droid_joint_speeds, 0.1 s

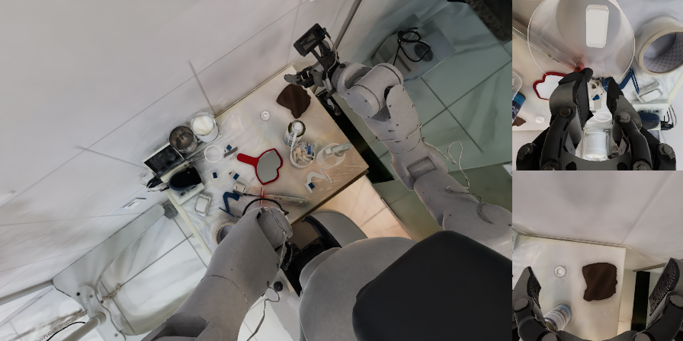R joints -53 -65 80 -111 -64 11 80, 559 -243 253, 79 12 -60, 15 -99 0, 121. L joints -59 -83 54 -128 74 -30 10, 255 97 149, 0 0 -100, 2 100 0, 14. Camera 313 74 995, 9 -6 -99, -57 -82 0

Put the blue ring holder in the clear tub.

[0.00, 0.00, 0.00, 0.00, 0.00, 0.00, 0.00, 0.00, 0.03, 0.14, 0.24, 0.18, -0.04, -0.05, 0.09, 0.83]
